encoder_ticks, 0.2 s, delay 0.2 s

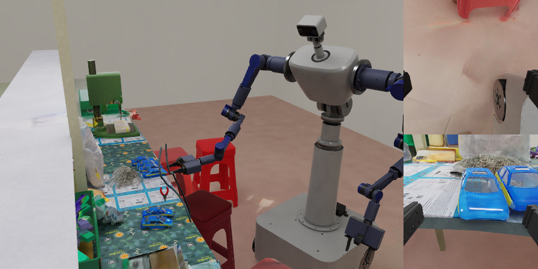R joints -47 68 58 -76 -77 43 110, 754 -453 25, 95 -31 -9, -31 -95 0, 75. L joints 74 90 -78 -82 10 45 -18, 337 412 -208, 34 -1 -94, 1 -100 2, 82. Base. Camera 1735 989 857, -60 -72 -34, -77 64 0
1517,2824,2705,1189,1174,2535,3295,75,2890,3077,1164,1110,2165,2560,1848,82,0,0,2048

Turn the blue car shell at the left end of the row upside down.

1532,2831,2706,1214,1165,2531,3308,74,2890,3077,1164,1110,2165,2560,1848,82,0,0,2048
